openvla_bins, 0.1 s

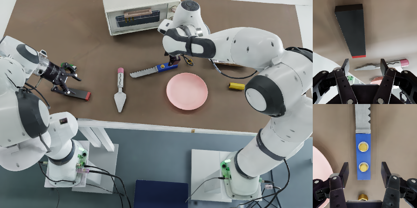R 59 -216 1227, -18 43 88, -28 -89 37, 56. L -366 -80 1162, 60 41 69, 27 -91 31, 64. Camera 1111, 2 -38 -92

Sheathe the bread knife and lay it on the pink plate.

128 128 128 128 128 128 164 126 129 128 127 128 127 188
